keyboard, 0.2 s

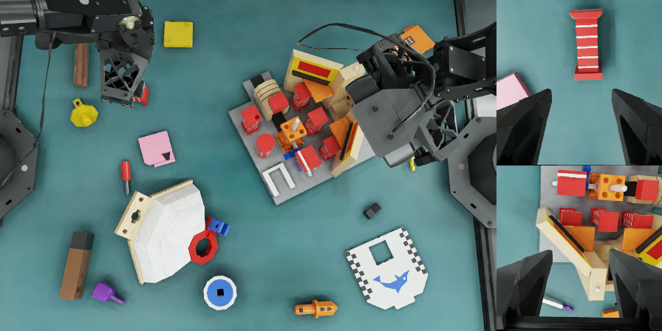R 175 553 180, -33 94 -1, -50 -16 85, 43. L -177 684 295, -19 98 -2, 16 5 99, 44. Camera 784, 3 98 21, 100 -3 0

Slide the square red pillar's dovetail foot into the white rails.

L> a8 f14 w2 i1 q1 j2
